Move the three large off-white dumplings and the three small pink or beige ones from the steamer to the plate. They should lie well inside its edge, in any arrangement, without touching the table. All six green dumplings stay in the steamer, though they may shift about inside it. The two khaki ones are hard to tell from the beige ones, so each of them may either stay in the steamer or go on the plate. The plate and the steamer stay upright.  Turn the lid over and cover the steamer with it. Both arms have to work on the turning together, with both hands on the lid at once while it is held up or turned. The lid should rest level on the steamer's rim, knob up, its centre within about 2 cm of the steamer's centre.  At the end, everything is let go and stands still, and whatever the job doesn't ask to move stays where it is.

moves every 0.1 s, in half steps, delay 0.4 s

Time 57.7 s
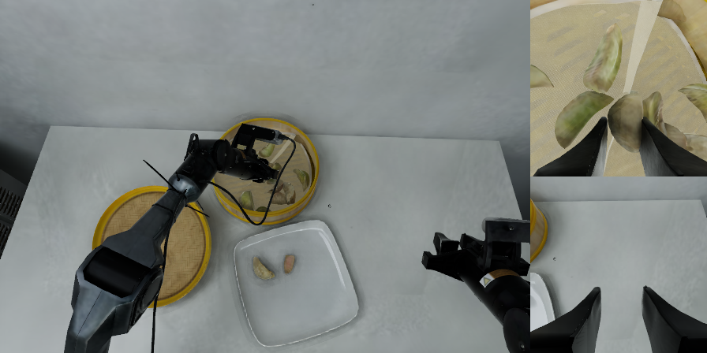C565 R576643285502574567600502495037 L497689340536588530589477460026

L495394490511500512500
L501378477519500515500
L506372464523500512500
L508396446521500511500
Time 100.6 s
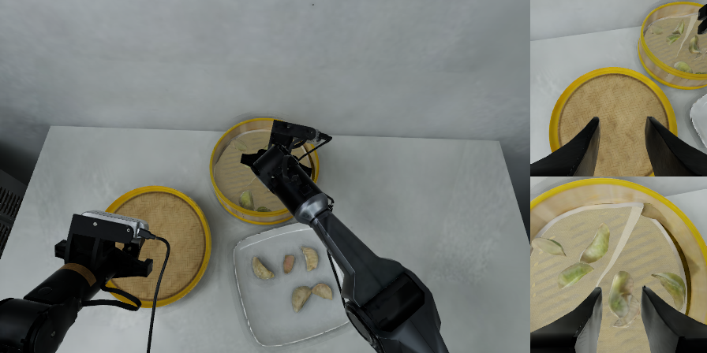C565 R503671336501588548598510481035 L439645290507572569598507482039

R500542504490502494500
R501550498487500494500
R502546497487498494500
R502542497489498495500
R500538496490500496500
R500528496492500497500
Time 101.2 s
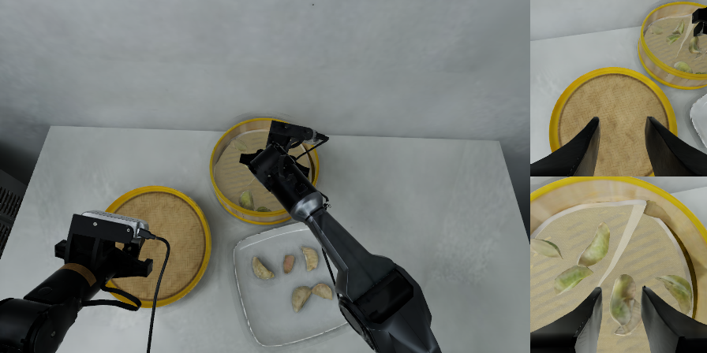C565 R503674337502589546598508480035 L439645290507572569598507482039

R500526496494500498500
R500524496494500498500
R500526496492500497500
R500530496492500497500
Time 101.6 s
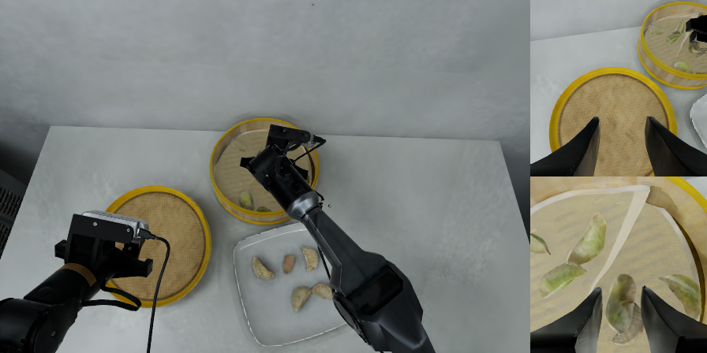C565 R503680338504590543598505480035 L439645290507572569598507482039

R502528494492498497500
R502522494494498498500
R502514494
R500514496
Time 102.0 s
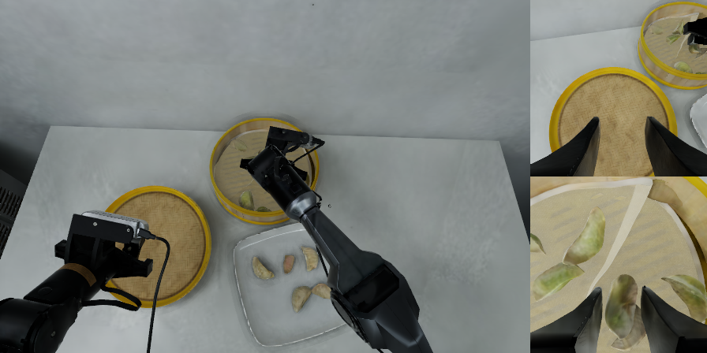C565 R503682338505591542598504479035 L439645290507572569598507482039

R499512494
R499510494
R499510497
R501508498
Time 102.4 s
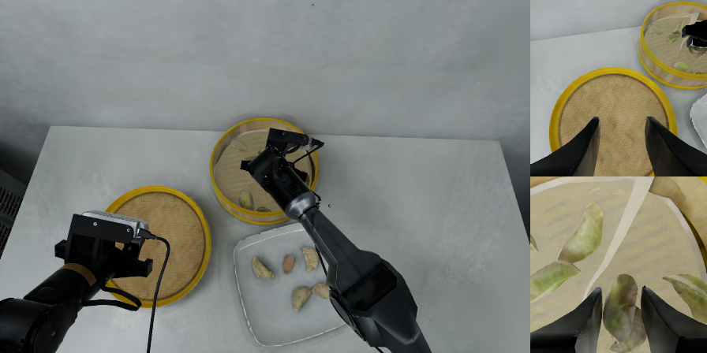C565 R503683337505591541598504480035 L439645290507572569598507482039

R501506498
hold
hold
hold
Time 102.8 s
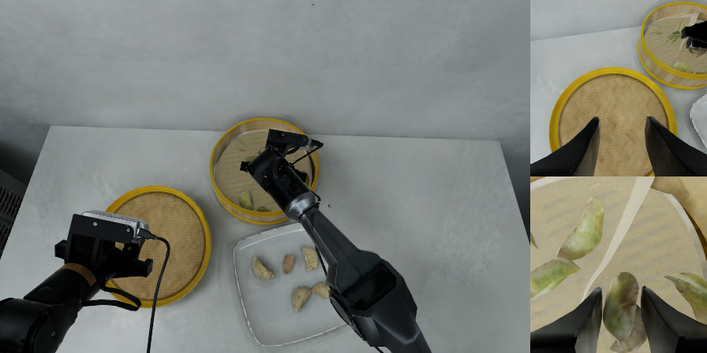C565 R503685337505592540598503480035 L439645290507572569598507482039

R500498500500500500495
R500498500500500500495
R500498500500500500492
R500498500500500500492
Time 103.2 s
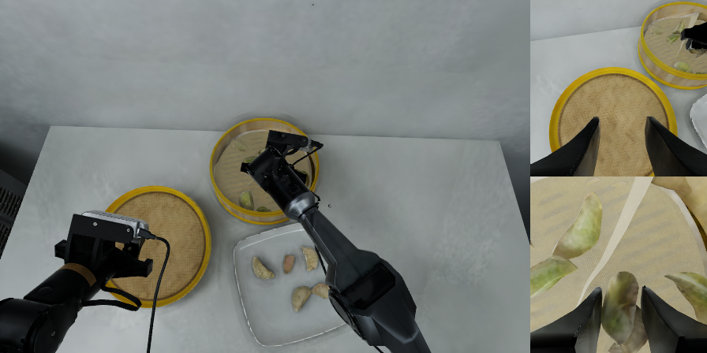C565 R503685337505592539598503480035 L439645290507572569598507482039

R500500500500500500492
R500500500500500500492
R500500500500500500495
R500500500500500500495
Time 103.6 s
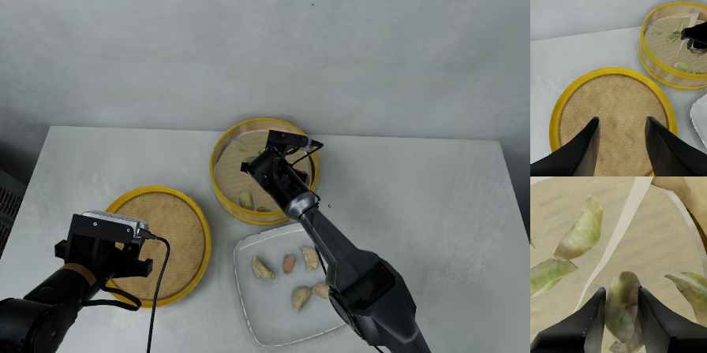C565 R503685337505592539598503480026 L439645290507572569598507482039

R500486500500500500506
R500472500
R510472506
R519480515
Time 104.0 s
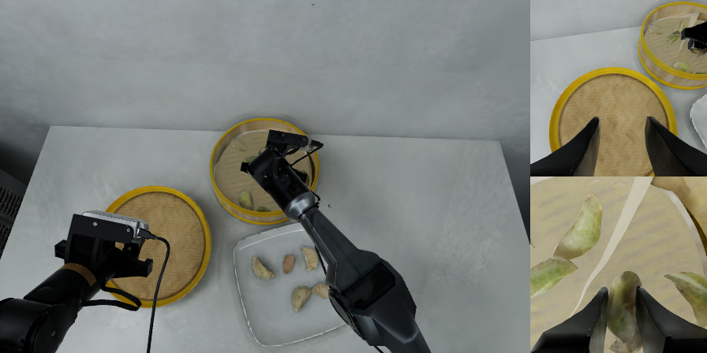C565 R503685337505592539598503480025 L439645290507572569598507482039

R519490512
R519496515
R517502513
R515502514
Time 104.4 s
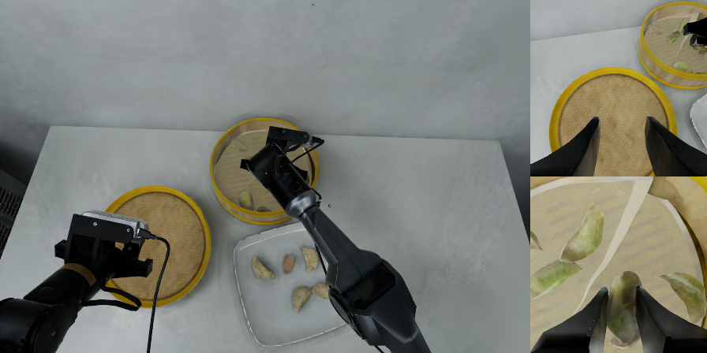C565 R504681338505592539598503480025 L439645290507572569598507482039

R516504512
R511504509
R507508507
R504512505
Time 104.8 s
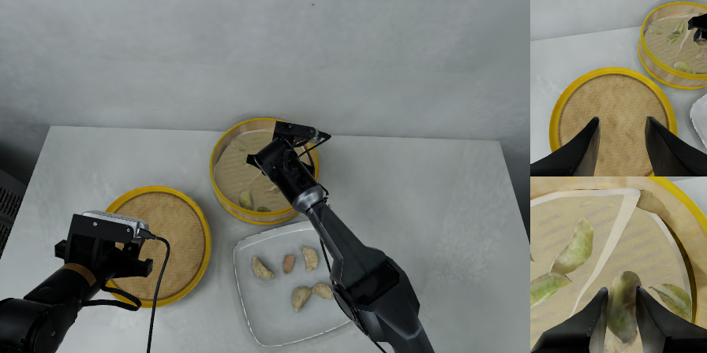C565 R506681340505592539598503480025 L439645290507572569598507482039

R504516505
R503514502
R501508503
R499506502
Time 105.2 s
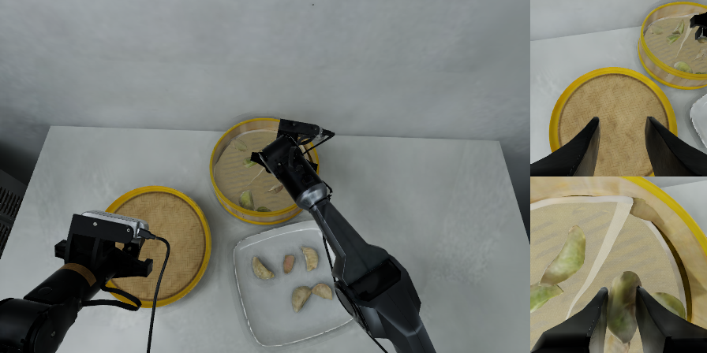C565 R508682341505592539598503480025 L439645290507572569598507482039

R498502503
R498500503
R498500503
hold
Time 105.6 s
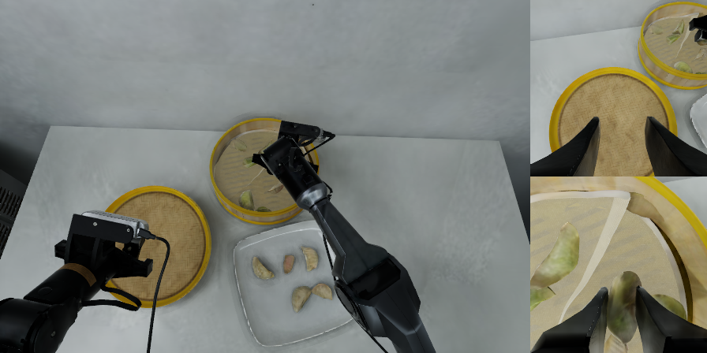C565 R509684341506592538598502480025 L439645290507572569598507482039

hold
hold
hold
hold
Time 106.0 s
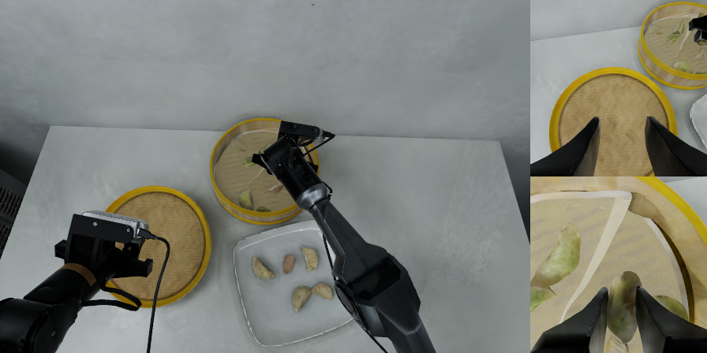C565 R509684341505592539598503480025 L439645290507572569598507482039

R500492500503502499514
R500486500501502498514
R501462498506500502508
R502440497511500505500
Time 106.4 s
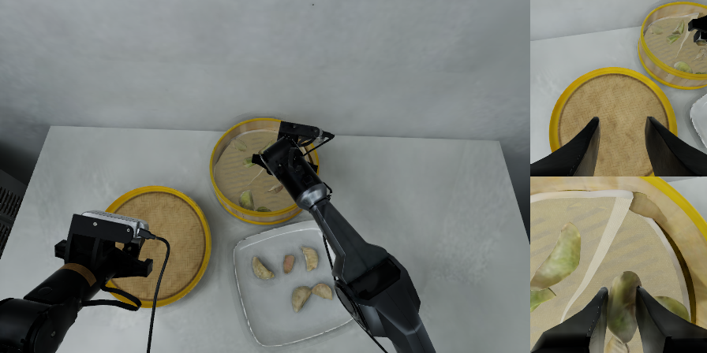C565 R509684342505592539598503480025 L439645290507572569598507482039

R502430494516500505500
R499424497519500507500
R498448499514500504500
R496474500508500503500
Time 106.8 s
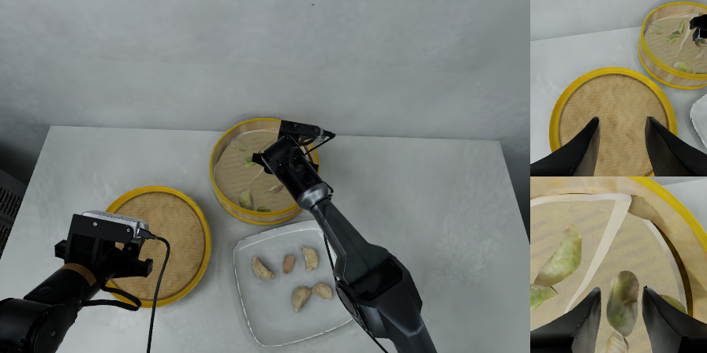C565 R509682341505592540598504480037 L439645290507572569598507482039

R496492500
R495502497
R495500497
R495500497
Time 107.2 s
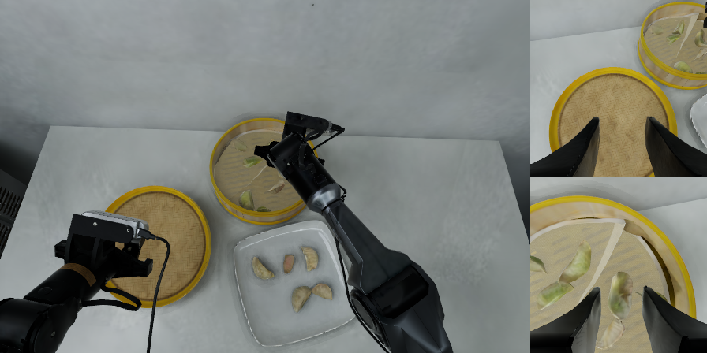C565 R510671341501588547598509480037 L439645290507572569598507482039

R497498498
R497496501
R497496501
R497496501
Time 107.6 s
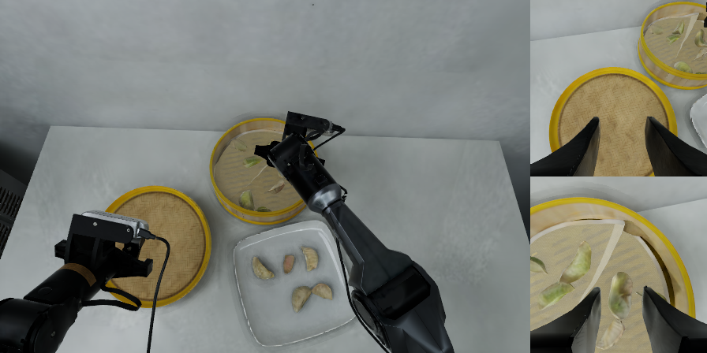C565 R510671341502588547598509480037 L439645290507572569598507482039

hold
hold
hold
hold
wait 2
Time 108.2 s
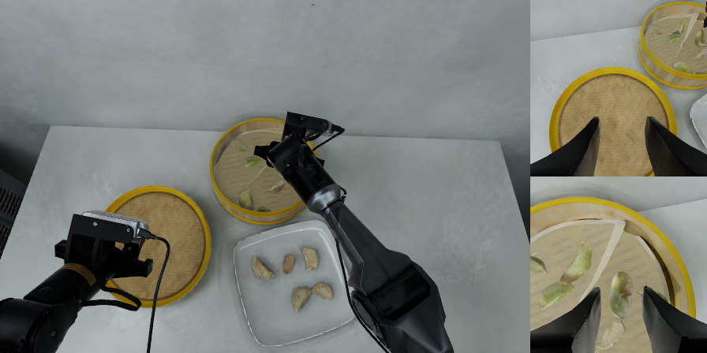C565 R510671341502588547598509480037 L439645290507572569598507482039

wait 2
R518478495500498500500 L500500500500500500495
R535454494 L500500500500500500495
R543436492501494498500 L500500500500500500492
R560436491501494498500 L500500500500500500493
R572446487500494500500
